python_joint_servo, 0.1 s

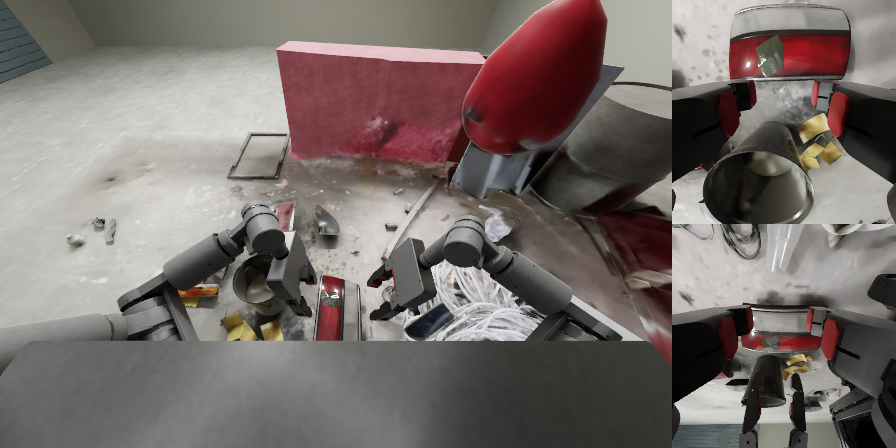R joints 131 -82 37 85 49 -87 -35, 459 -140 178, 1 34 -94, -100 2 0, 106. L joints -118 -99 146 -82 -25 97 35, 471 100 178, -2 -17 -98, -99 15 0, 106. Torso joints 56. Base. Camera 136 2 995, 64 0 -77, 0 -100 0
right.servo_j([2.291, -1.424, 0.641, 1.479, 0.854, -1.520, -0.615])
right.gripper.move(0.106)
left.servo_j([-2.066, -1.736, 2.549, -1.433, -0.434, 1.693, 0.609])
left.gripper.move(0.106)
torso.move(0.056)
base.move(0.000, 0.000, 0.000)

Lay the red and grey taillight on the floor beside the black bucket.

finish()
